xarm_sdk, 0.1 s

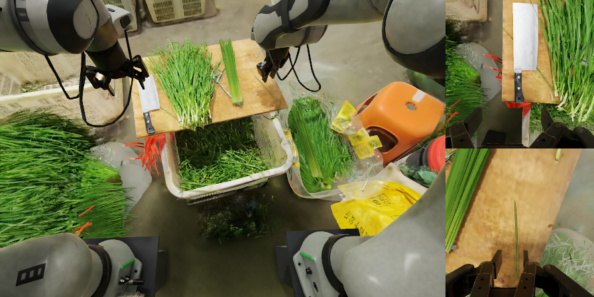R 637 -217 62, -1 0 -100, 52 -85 -1, 34. L 481 255 186, 0 0 -100, 26 -97 0, 84. Camera 59 0 699, 40 -4 -92, -4 -100 2
right.set_servo_cartesian([636.9, -216.7, 61.7, -179.6, 0.2, 31.3])
right.set_gripper_position(330)
left.set_servo_cartesian([481.2, 254.7, 185.8, 179.8, -0.2, 15.2])
left.set_gripper_position(813)

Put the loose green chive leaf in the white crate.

right.set_servo_cartesian([638.9, -215.9, 41.4, -179.5, 0.3, 31.2])
right.set_gripper_position(326)
left.set_servo_cartesian([481.3, 254.9, 185.9, 179.8, -0.2, 15.2])
left.set_gripper_position(818)
